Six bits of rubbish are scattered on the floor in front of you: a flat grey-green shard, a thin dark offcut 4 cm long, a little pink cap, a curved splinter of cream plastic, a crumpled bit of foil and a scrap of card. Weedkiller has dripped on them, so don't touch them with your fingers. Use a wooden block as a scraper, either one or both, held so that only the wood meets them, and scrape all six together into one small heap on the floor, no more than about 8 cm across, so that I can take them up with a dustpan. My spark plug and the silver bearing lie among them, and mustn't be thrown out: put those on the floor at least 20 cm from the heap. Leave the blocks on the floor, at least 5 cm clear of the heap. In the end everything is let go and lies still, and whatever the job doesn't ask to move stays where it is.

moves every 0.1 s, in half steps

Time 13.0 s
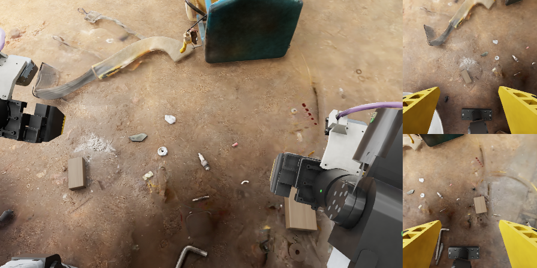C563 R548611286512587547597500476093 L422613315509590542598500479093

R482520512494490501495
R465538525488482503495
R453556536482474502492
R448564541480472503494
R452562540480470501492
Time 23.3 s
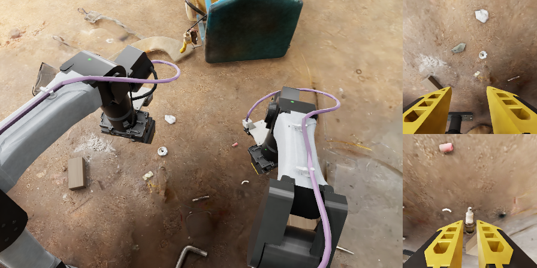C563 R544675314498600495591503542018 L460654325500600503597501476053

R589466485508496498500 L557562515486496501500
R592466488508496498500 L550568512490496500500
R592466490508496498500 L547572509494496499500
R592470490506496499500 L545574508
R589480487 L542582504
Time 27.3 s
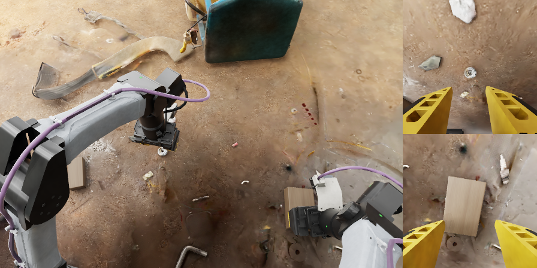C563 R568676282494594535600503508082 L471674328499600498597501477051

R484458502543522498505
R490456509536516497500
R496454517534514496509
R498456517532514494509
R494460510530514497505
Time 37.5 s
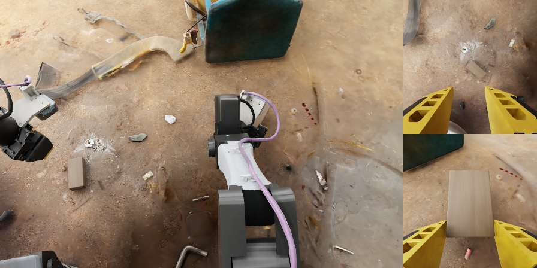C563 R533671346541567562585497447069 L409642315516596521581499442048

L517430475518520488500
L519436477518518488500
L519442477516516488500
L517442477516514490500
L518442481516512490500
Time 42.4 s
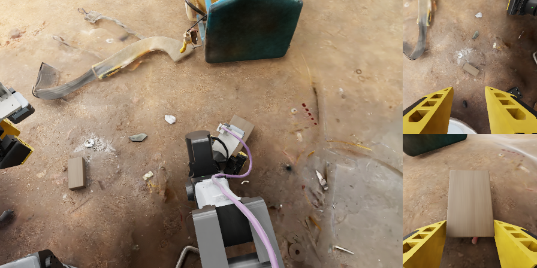C563 R519680330541560568585502447069 L411628308529592528572499430048

R482532418485502499490
R484532417485502497490
R484532417483502498490
R486532419483502498490
R488532416483502498490
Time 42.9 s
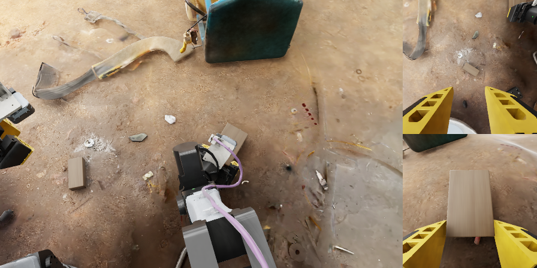C563 R514680323541560569585503447069 L411628308529592528572499430048

R489532414483502496490
R489532414483502496490
R492532416483502496490
R494532415483502496490
R494530415482502494490
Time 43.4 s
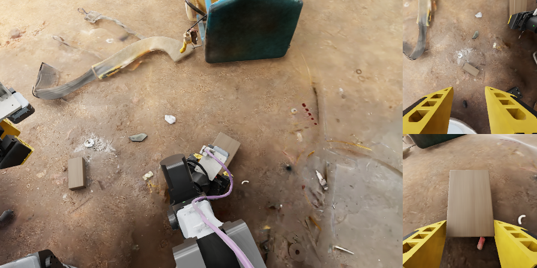C563 R509681317540560569585504447069 L411628308529592528572499430048

R496532415482502494490
R498532414482502494490
R499532412482504492490
R499530412482504492490
R501530411482504492490
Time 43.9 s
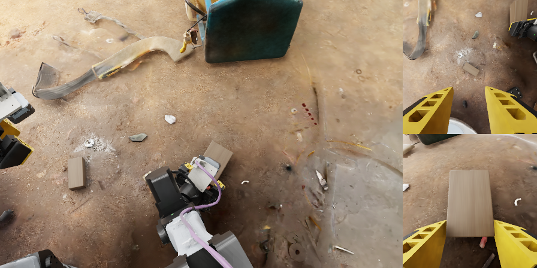C563 R503681309539560569585505447069 L411628308528592528572499430048

R505530410482502492490
R507530412481504490490
R510528415481504490490
R511528419481504490490
R517528426481504490490
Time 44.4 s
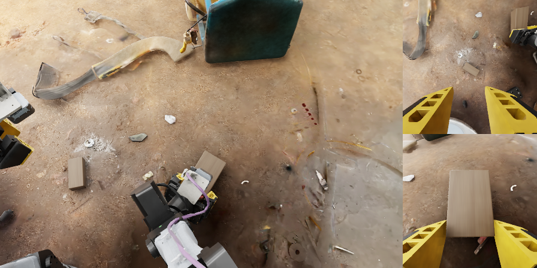C563 R498681302539561569585505447069 L411628308528592528572499430048

R523526433483502490490
R530520447483502490490
R537514456483502490490
R542504469483502490490
R547494480483500490490
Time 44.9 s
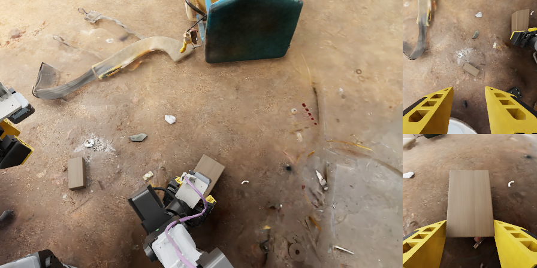C563 R498682300539562568585505447069 L411628308528592528572499430048

R547474491485500489490
R545456499489500488490
R551444506493506489490
R559440514496512491490
R581458511494522491490
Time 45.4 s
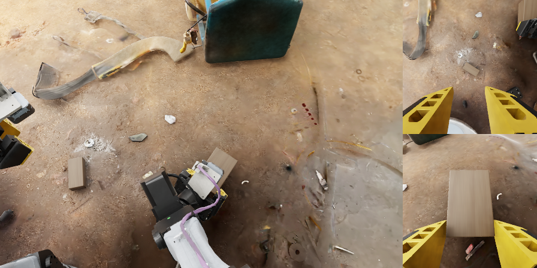C563 R506675304544564563581503441069 L411628308528592528572499430048

R594476506492530492490
R599488503492534492490
R599494503494536493490
R599500503494538493490
R599504501492538494490
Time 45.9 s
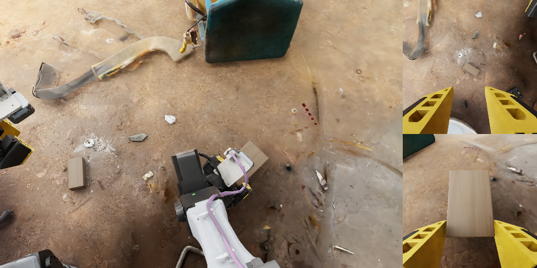C563 R524672308556565551565503424069 L411628308528592528572499430048

R570504493492528494490
R564502493494526493490
R558502492494526493490
R562502493494526493490
R554502487494522493490
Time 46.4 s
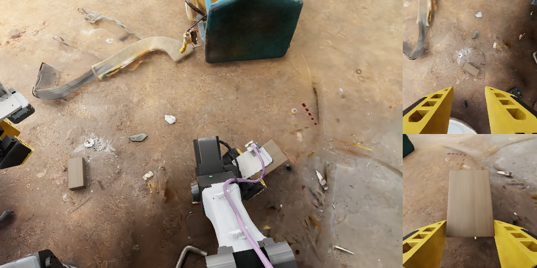C563 R534672311563565542553504415069 L411628308528592528572499430048

R548500484492520492490
R539502484492518492490
R540502486492516492490
R541500482492516492490
R538500480491516490490
